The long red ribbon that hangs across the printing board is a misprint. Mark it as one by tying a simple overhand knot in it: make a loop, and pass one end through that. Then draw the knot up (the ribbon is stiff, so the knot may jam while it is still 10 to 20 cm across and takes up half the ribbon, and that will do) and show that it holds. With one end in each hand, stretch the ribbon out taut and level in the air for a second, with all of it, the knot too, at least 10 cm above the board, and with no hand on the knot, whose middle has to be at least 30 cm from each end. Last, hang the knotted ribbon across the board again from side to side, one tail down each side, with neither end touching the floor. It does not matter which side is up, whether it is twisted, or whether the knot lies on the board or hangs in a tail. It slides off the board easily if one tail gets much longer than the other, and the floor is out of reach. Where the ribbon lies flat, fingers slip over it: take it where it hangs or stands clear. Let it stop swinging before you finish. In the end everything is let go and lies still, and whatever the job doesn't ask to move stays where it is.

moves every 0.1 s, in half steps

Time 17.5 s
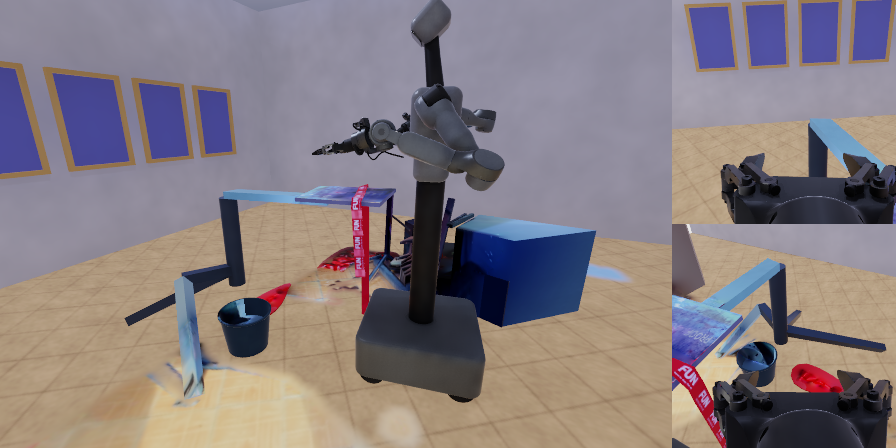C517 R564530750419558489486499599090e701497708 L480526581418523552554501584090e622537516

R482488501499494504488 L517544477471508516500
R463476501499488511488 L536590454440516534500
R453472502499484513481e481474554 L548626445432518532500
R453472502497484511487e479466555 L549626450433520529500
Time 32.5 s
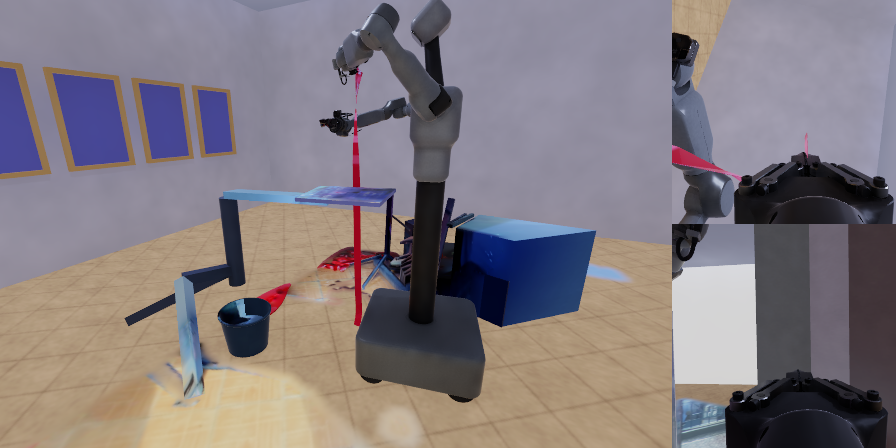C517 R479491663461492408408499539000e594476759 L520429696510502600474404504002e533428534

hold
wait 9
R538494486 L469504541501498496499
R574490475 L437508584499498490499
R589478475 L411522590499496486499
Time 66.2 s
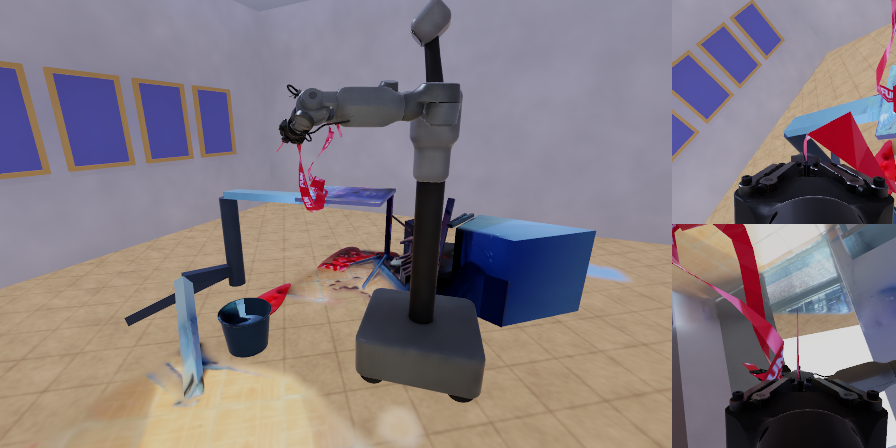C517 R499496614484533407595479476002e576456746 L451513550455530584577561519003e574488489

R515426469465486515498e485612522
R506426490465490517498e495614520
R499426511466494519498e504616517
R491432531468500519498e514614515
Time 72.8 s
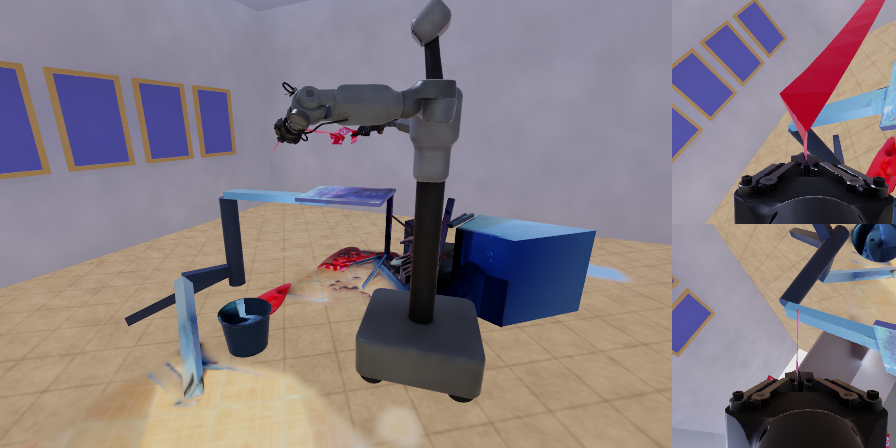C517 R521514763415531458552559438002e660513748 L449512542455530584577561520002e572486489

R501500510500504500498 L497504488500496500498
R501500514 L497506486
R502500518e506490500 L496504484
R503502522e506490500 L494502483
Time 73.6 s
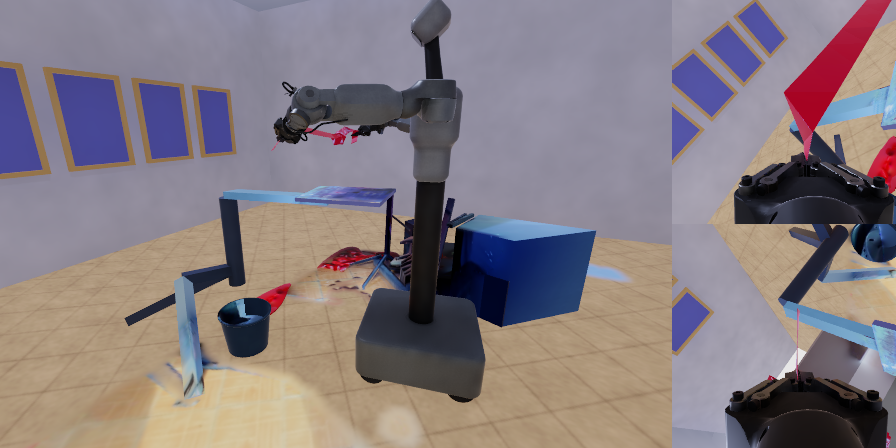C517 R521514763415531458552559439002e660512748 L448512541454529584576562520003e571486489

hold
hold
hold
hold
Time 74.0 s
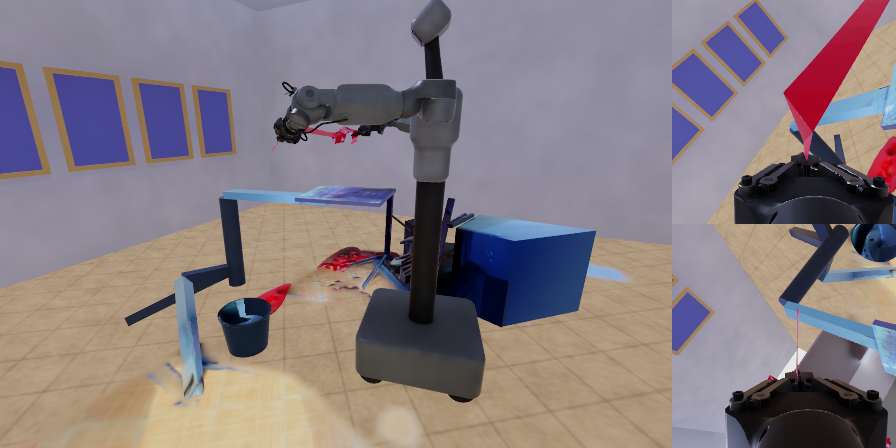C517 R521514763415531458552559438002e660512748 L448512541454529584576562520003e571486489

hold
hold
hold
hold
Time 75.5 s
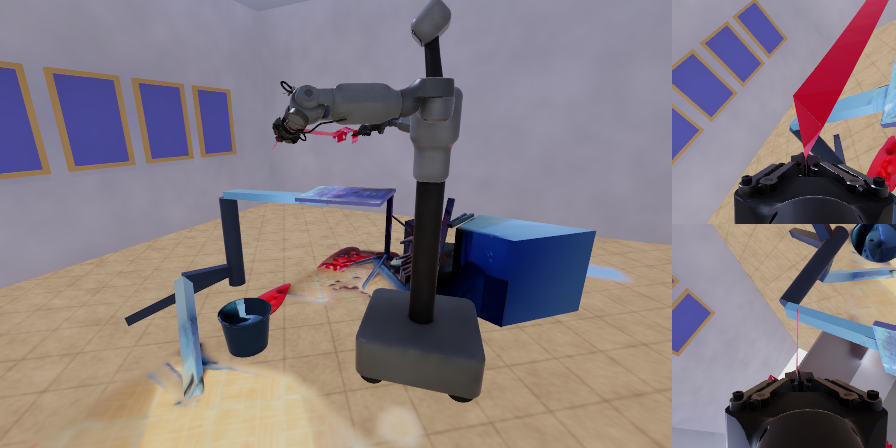C517 R522514765415531458552559438002e660512748 L448512539455529584576562519003e570485489

R503500520 L494502485
R503500520500504500499 L493502481500496500498
R503500520 L494502483
R503500520e506492500 L494502483
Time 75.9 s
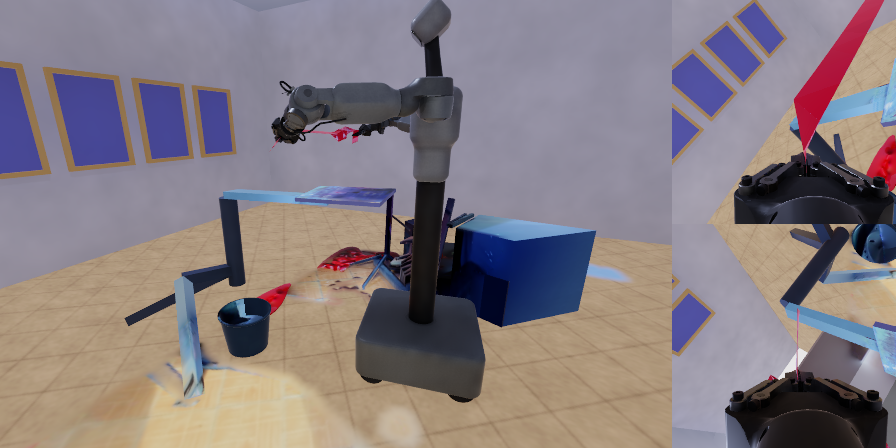C517 R523513766415531458552559438002e660511748 L447512538455530584576562519003e570485490

R503502522e506490500 L493502481
R502502524500506500499 L493502479
R503500526500506500499 L492502477
R500500500500500500499 L500500500500500500498
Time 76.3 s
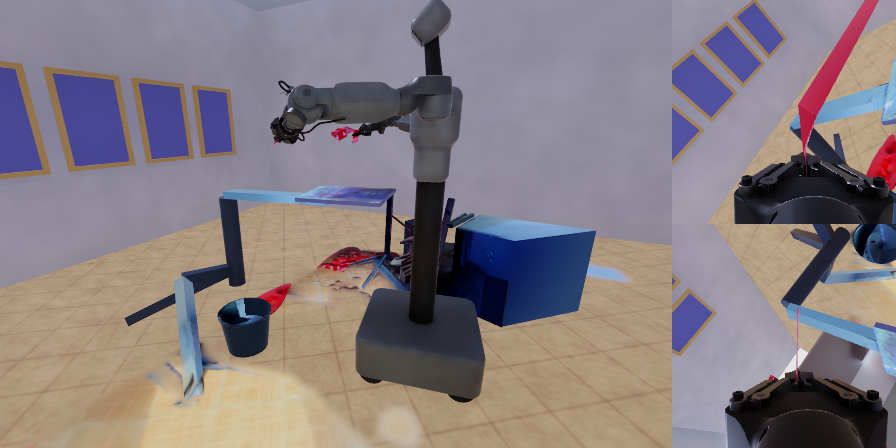C517 R523513767414531458551559438002e661510748 L447512537455530584576562519003e569484490

R500500500 L500500500
hold
hold
hold
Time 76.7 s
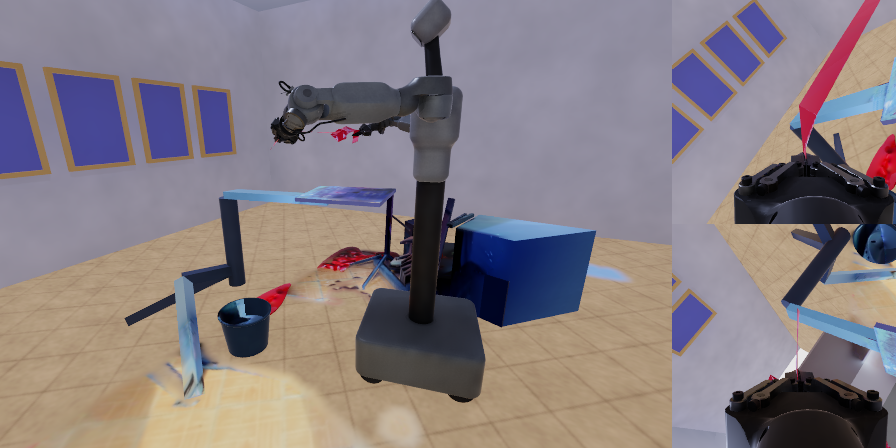C517 R523513767414530458551559438002e661510748 L447512537455530584576562519002e569484490

hold
hold
hold
hold
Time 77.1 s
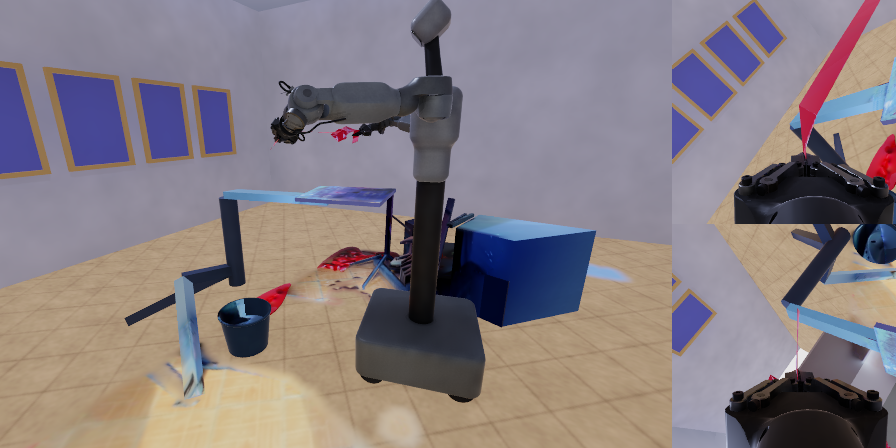C517 R523513767414530458551559438002e661510748 L447512537455530584576562519002e569484490

hold
hold
hold
hold
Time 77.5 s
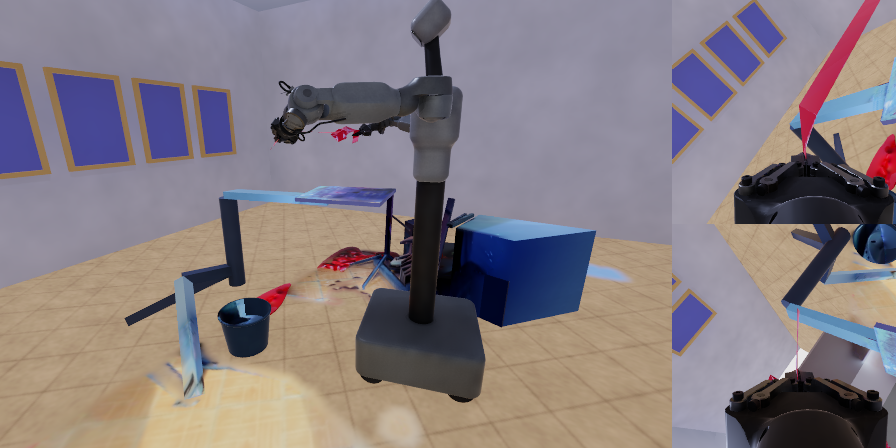C517 R523513767414530458551559438002e661511748 L447512537455530584576562519002e569484490

hold
hold
R526536479499502496499 L529534484501496496498
R551574456498504492499 L559570473501492489498
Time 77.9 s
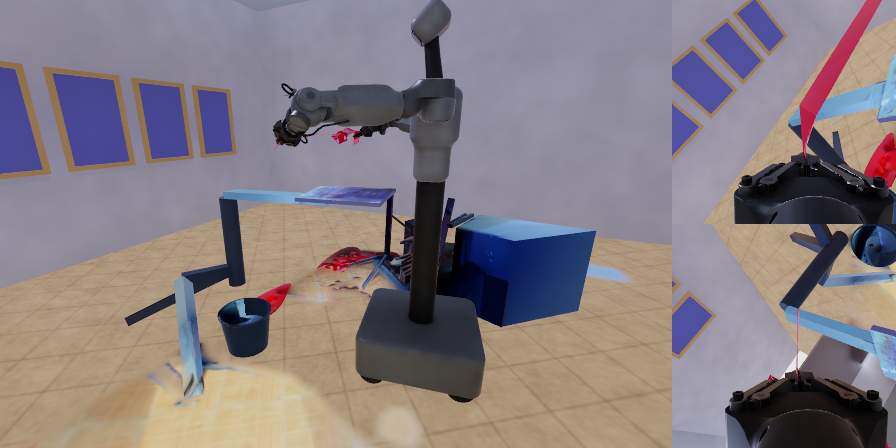C517 R526517765414532459552559438002e663513745 L451517534454531583577560521002e573487489

R562596443496504493499 L573592471503492487498
R561598441496504493499 L569586480503494489498
R555598441496502493499e564518436 L564590486503492487498
R551600440496502491499e561502441 L561598487505492486498
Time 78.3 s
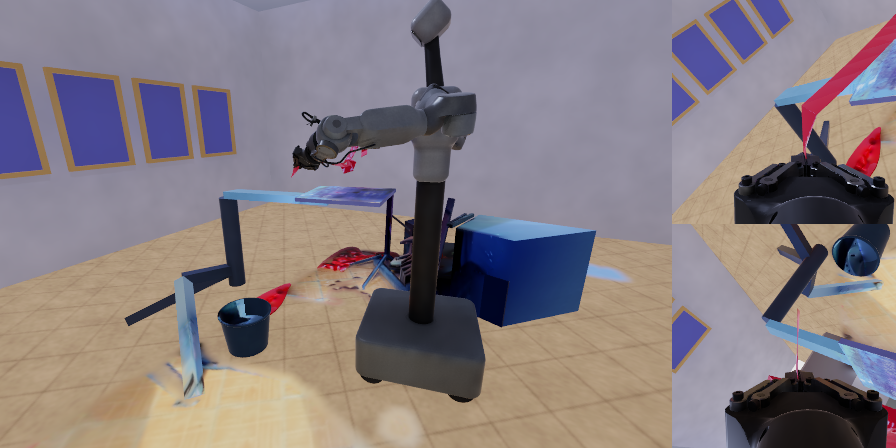C517 R536534756414535462552556435002e674521733 L463534529451533580580553527002e586495488

R539614443495502489499 L548608494504492484498e537538507
R527616442495502489499 L536616497504492484498e523540509
R510616448493502489499e524488481 L517612510505492486498
R498612451494502491499e513478503 L507616513502490485498
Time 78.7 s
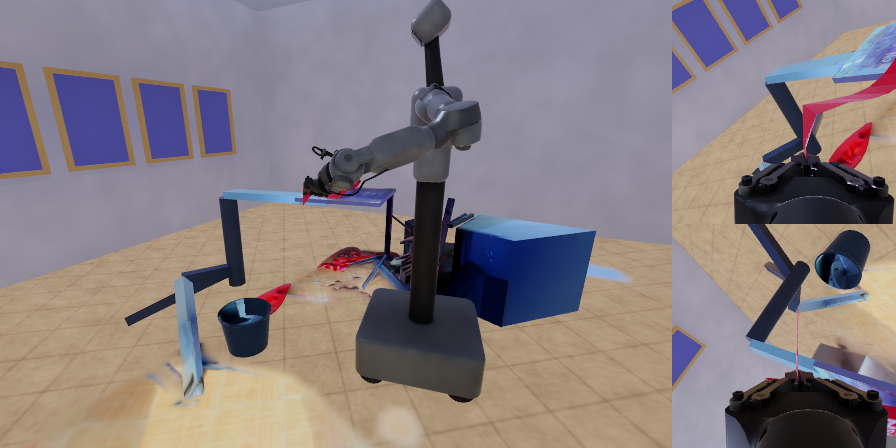C517 R540558747415540465552551431002e681521726 L470559527448537577583542536002e591502490

R499618455495500489499 L510618522502492485498
R497614457497498488499 L512618530505492486498e488540511
R493606463496500491499e486482528 L513616536505492486498e499564519
R489598464496500493499e483474537 L511612543505490486498
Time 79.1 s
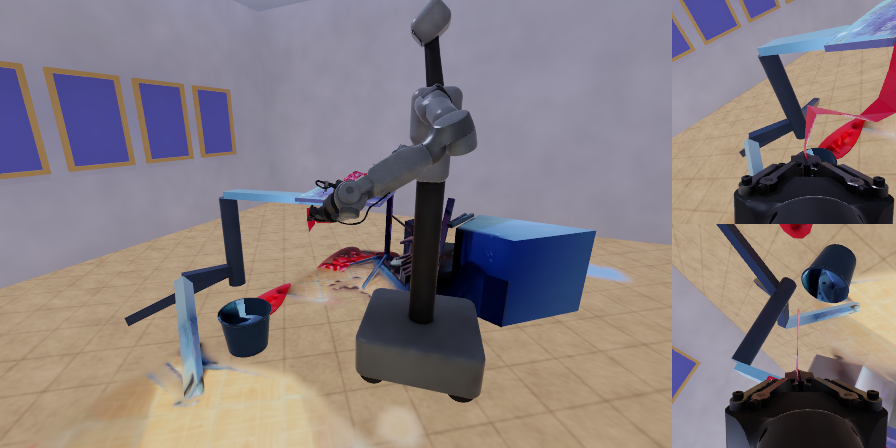C517 R539580742417544467553547429002e680519728 L472584533446540574584533543002e589509492

R497604457498498490499 L510606547503490489498
R495600456498498492498 L515606550505492488498
R488590453498500499498e461476551 L518604553505492486498e510578539
R487586450e446458573 L514598554505490488498e511578543
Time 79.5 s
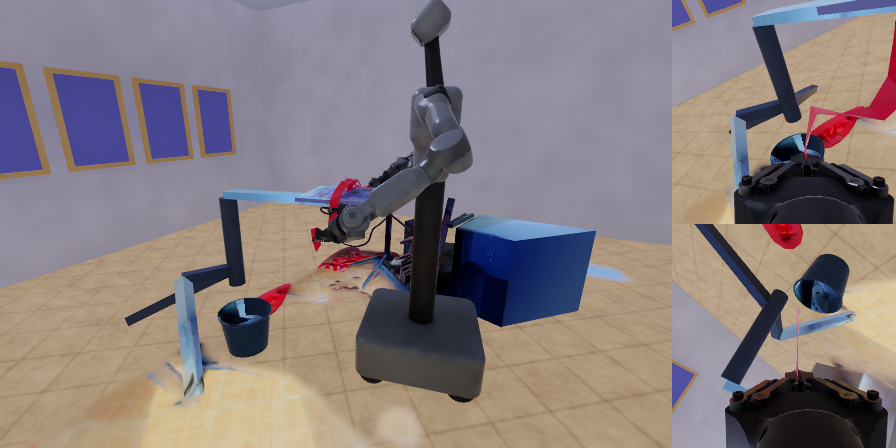C517 R537599735416545469552545427002e674517736 L475607542445544571583524550002e589523498

R493586440501494496498 L511588561506490490498
R489580441503494497498 L516588564503492489498
R486570437506494500498e401468574 L520582569506492490498
R488570435508494498498e392474569 L521578573506492490498
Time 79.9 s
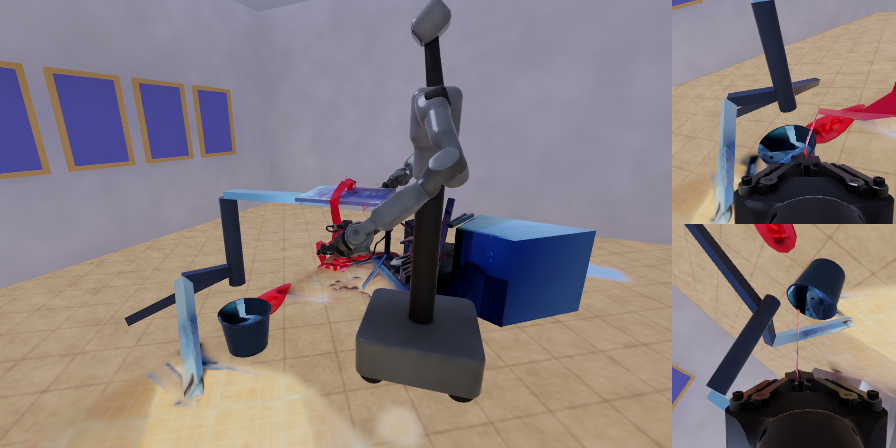C517 R534615725416546470551547428002e659512748 L479625555443546568581516556002e591535506

R487562433508492498498 L524576577503492489498
R479556435508494500498 L523570581504490491498
R476546438507494502498 L523558583506492492498
R477538440505494503498 L523548581506494492498
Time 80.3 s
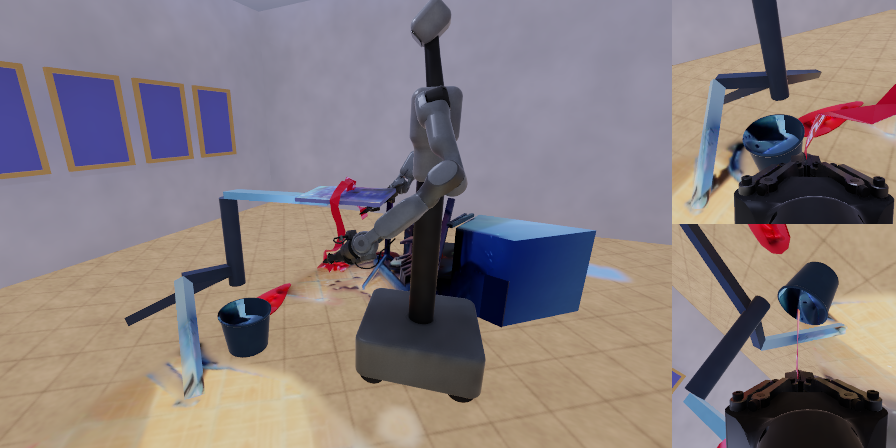C517 R531626713417547471553551432002e641513755 L484640570442548566578509562002e594543514

R477532442504496501498 L518538572504494493498
R479528443504498501498 L520534569502494493498
R481522441 L519530574502496493498
R485524440502496501498 L519526576505496495498e517530541
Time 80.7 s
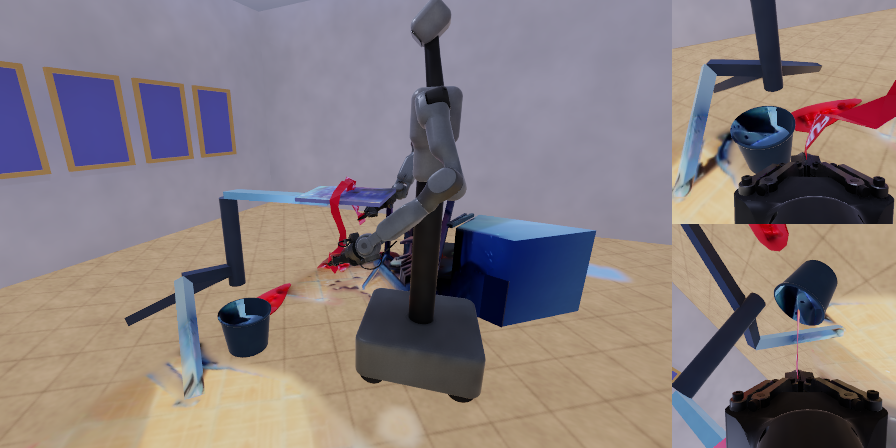C517 R527632704416547472552554434002e632518754 L488648583442551563575503566002e596549521

R483518440e455526493 L518518578505494497498e519528541
R484514438502498500498 L519514576505494495498
R488504460 L512504548
R498500478 L503496520
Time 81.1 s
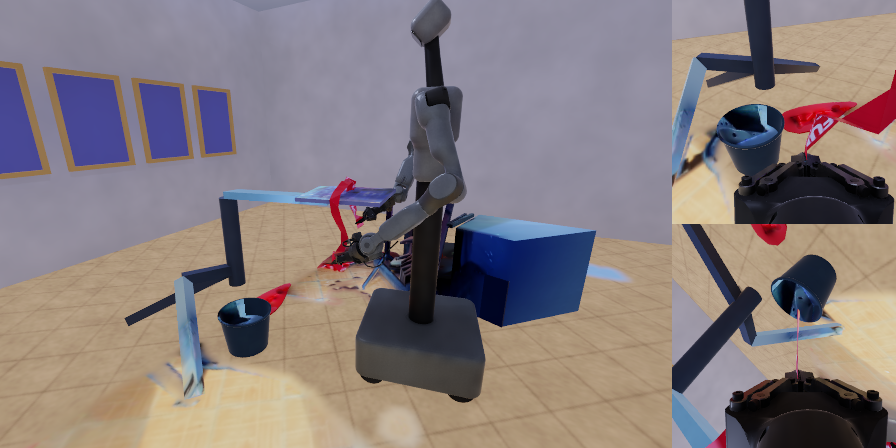C517 R524634695416547472552555435002e626523752 L492652595441551563573499569002e599553527

R503502495 L496494501
R503502497 L496494501
R503502497 L496494501
R503502497 L496494501
L496496501
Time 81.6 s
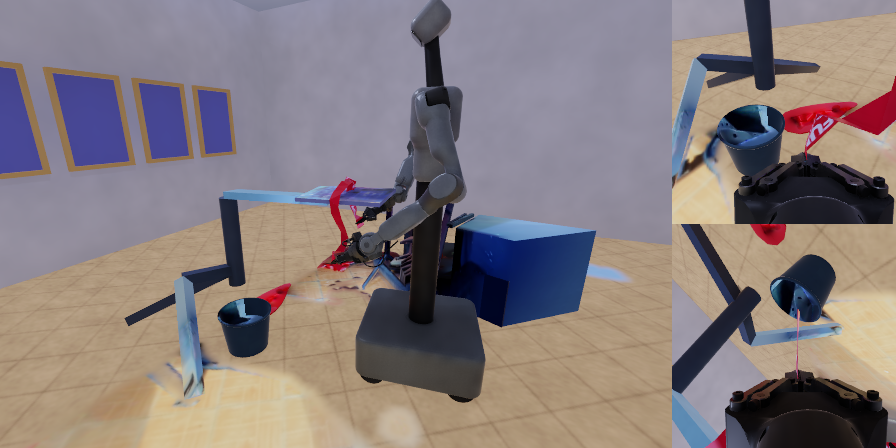C517 R524634695416547472552555435002e626523752 L491651595441551563573500569002e599553527

L498496500
L498498500
hold
hold
hold
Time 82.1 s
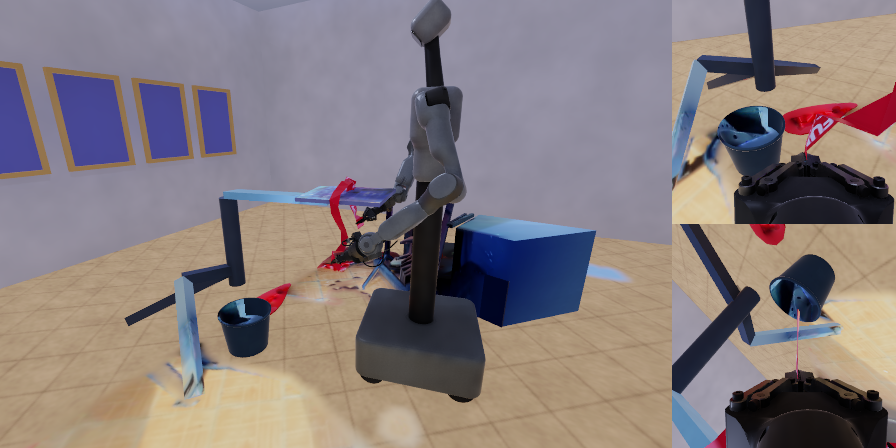C517 R525634695416547472552555435002e626523752 L491651595441551563573500568002e599553527

R500500500500500500540 L500500502500500500540
R500500502500500500540 L500500500500500500540
R500500502500500500540 L500500500500500500540
R500500500500500500526 L500500500500500500525
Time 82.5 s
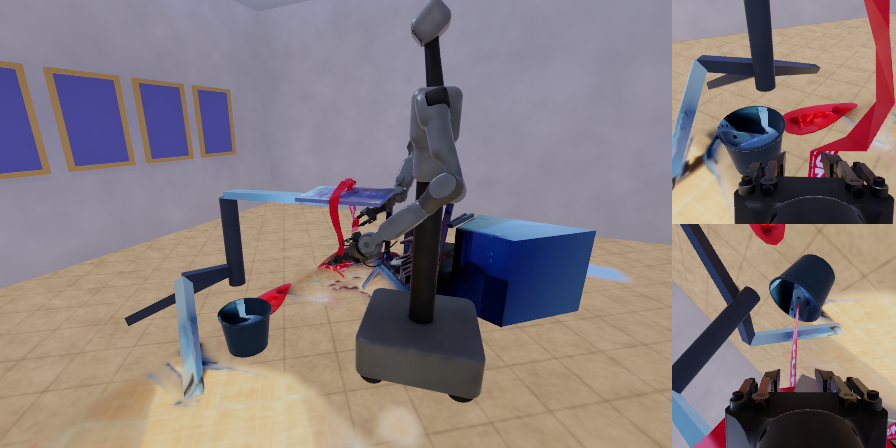C517 R525634695416547472552555435046e626523752 L491651595441551563573500568046e599553527

R500500500500500500513 L500500500500500500513
R500500502500500500505 L500500500500500500505
hold
hold
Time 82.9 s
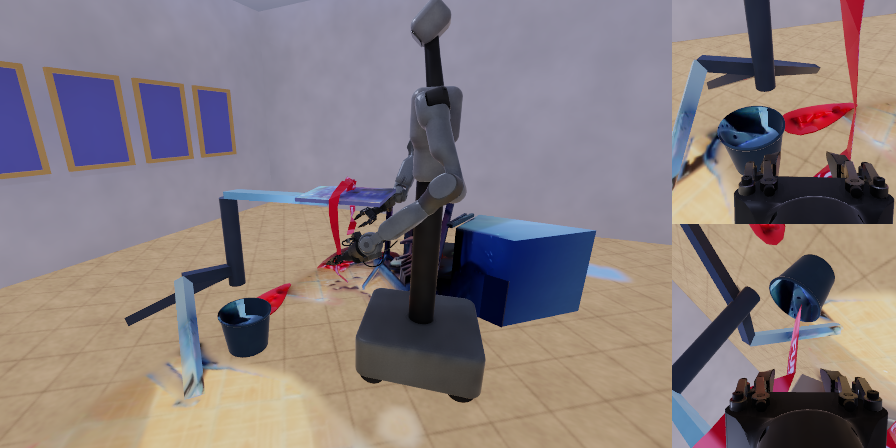C517 R525634695416547472552555435054e626522753 L491651595441551563573500568054e599552526

hold
R530484505498502499500 L524484481
R561470511493504498500 L548468463
R576466522493504496500 L553462447
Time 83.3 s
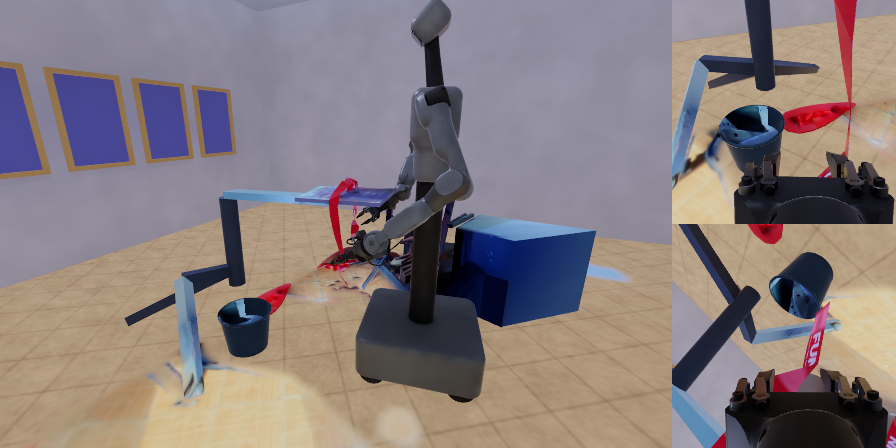C517 R529631695416546472552553433054e629519754 L495648591441551563573499569054e603550523

R572468533493504496500 L541456448
R561460544493504498500 L523452443
R556460552493506496500e522432521 L516452440
R551456561493506496500e523426519 L506452433
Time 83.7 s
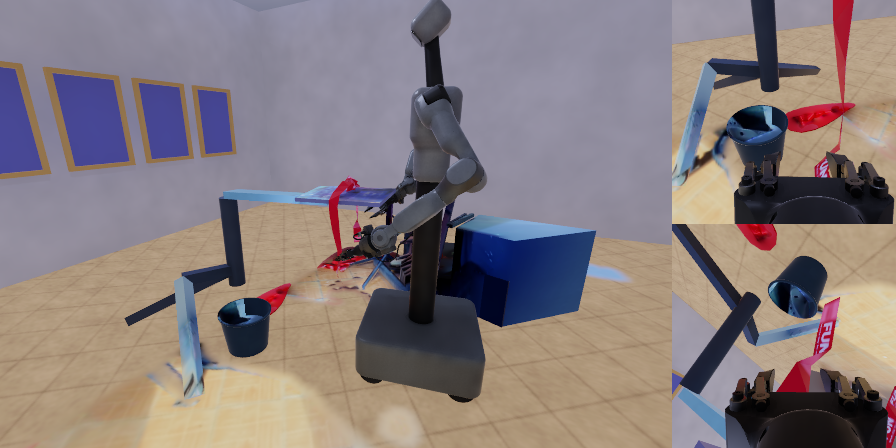C517 R543622703416546471551546427054e635505759 L501638578441551563573499569054e609539512

R546452567495504497500 L502452427
R541450580495506497500 L492450418
R541450587495506495500 L484448413
R527472557 L488468445
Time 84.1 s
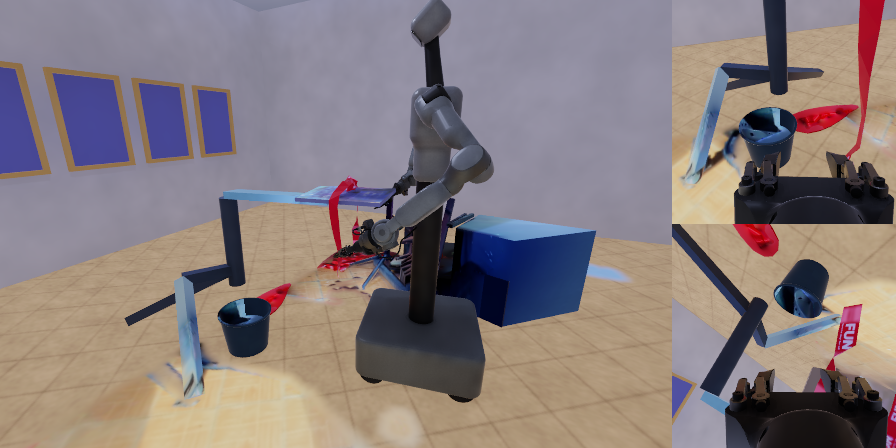C517 R551613717416547472549542424054e640492761 L499628562441551563573500568054e609530505

R508490525 L498492482
L506502500
R498498499 L504502501
hold
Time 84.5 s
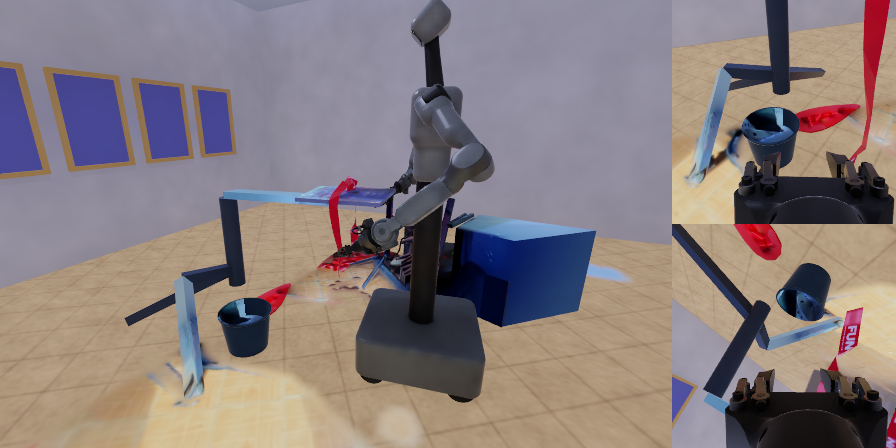C517 R551612719416547472549542424054e641490761 L499627561441551563573500569054e609529504

hold
hold
hold
hold
